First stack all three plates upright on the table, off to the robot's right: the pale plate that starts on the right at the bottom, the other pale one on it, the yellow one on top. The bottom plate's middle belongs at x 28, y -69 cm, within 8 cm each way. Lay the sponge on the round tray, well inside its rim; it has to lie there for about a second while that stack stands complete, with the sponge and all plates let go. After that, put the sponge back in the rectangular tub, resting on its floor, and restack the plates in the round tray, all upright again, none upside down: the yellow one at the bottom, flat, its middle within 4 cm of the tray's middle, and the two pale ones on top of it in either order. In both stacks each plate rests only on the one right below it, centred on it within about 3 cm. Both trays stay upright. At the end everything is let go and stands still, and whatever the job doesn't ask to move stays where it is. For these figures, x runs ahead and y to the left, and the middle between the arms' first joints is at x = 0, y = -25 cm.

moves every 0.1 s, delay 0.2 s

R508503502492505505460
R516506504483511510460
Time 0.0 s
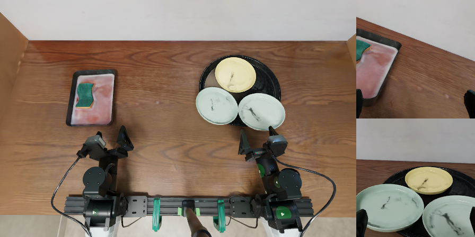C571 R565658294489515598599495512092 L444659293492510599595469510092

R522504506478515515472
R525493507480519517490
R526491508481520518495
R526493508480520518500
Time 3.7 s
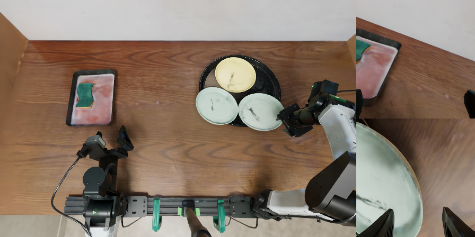C571 R597680304491599511552514416044 L444659293492510599595469510092

R495513493496499500500
R495512493496499500500
R495512493496499500500
R495512493497498500500
R496510494497499500500
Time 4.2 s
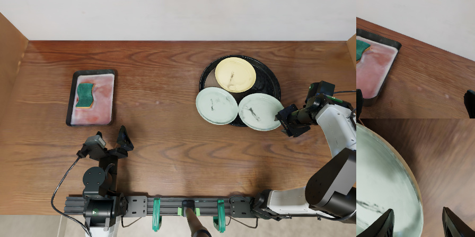C571 R597682304490599510552514415044 L444659293492510599595469510092

R498506496
R500502498
hold
hold
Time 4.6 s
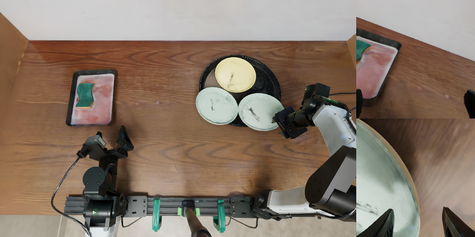C571 R595685303489599507552512416044 L444659293492510599595469510092

hold
hold
hold
R500500500500500500460
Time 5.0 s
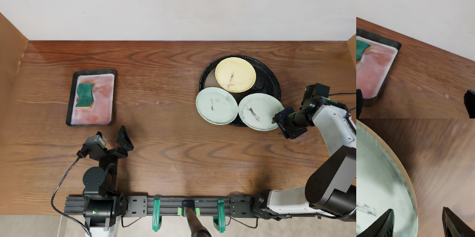C571 R596685303490599507552511416044 L444659293492510599595469510092

R500500500500500500460
R500500500500500500479
hold
hold
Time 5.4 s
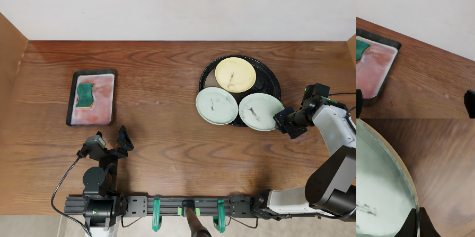C571 R596685303490599507552511416003 L444659293492510599595469510092

hold
R501498502
R501496503
R502491505
R503486507
R504476510
R504469512
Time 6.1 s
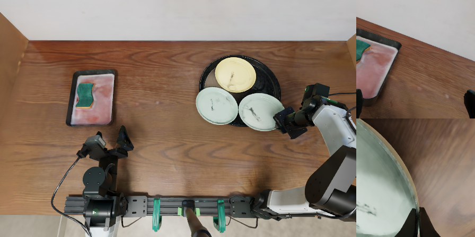C571 R595684302490599506552511415003 L444659293492510599595469510092

R505467513504500499497
R504468512505500499497
R503475510505500499497
R503481510505500498497
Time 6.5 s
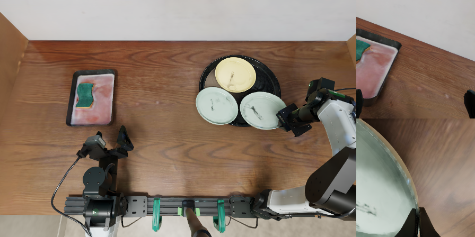C571 R596678303489599503552508415003 L444659293492510599595469510092

R503484509505500499497
R503484509505500499497
R502484509505500499497
R502484509505500499497
R502487507504500499497
